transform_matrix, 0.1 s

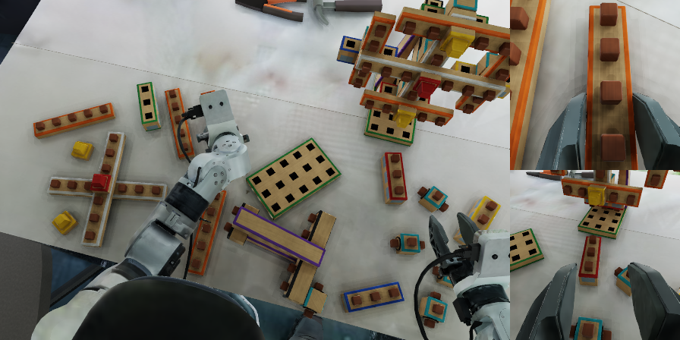R 296 -278 142, 90 29 -32, 30 -95 -1, 39. L 433 128 16, 65 39 -65, 51 -86 -1, 31. Camera 90 -33 687, 37 9 -92, 24 -97 0
right matrix: 0.305 0.303 0.903 0.296 0.089 -0.953 0.289 -0.278 0.948 -0.008 -0.318 0.142; gripper: 0.039
left matrix: 0.567 0.506 0.650 0.433 0.325 -0.862 0.388 0.128 0.757 -0.009 -0.654 0.016; gripper: 0.031

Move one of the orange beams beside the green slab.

right matrix: 0.304 0.302 0.904 0.296 0.089 -0.953 0.289 -0.279 0.949 -0.007 -0.316 0.142
left matrix: 0.576 0.486 0.657 0.433 0.312 -0.874 0.373 0.126 0.756 -0.010 -0.655 0.025; gripper: 0.000
